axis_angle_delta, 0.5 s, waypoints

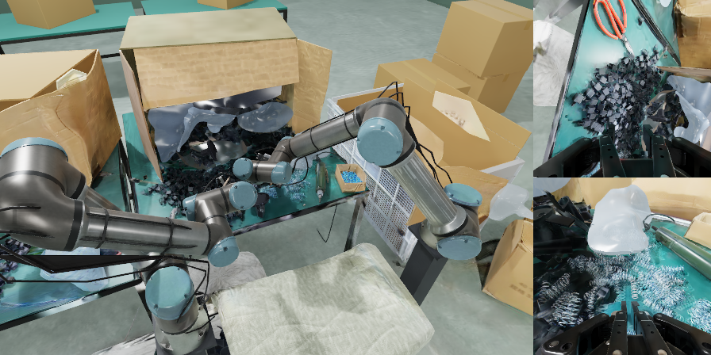R 480 -14 26, 38 -57 -73, -83 -55 0, 10. L 339 235 170, 75 0 -66, 64 26 72, 43. Camera -512 412 1005, 70 -27 -66, -36 -93 0

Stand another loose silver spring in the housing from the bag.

right position: 0.4 -1.5 0.7; rotation: -0.68 -0.62 0.40 1.2; gripper: 1.7
left position: 0.0 0.0 0.0; gripper: 4.4
